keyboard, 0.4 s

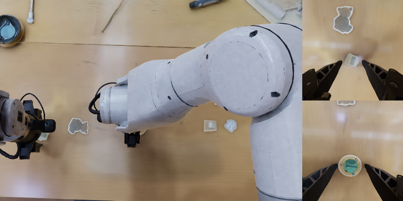R -43 843 127, 0 100 -1, 0 1 100, 74. L -316 839 101, 0 100 -2, 4 -2 -100, 56. Camera 858, 0 97 23, 100 0 0

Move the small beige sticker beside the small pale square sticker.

R> r11 L> f6 s1
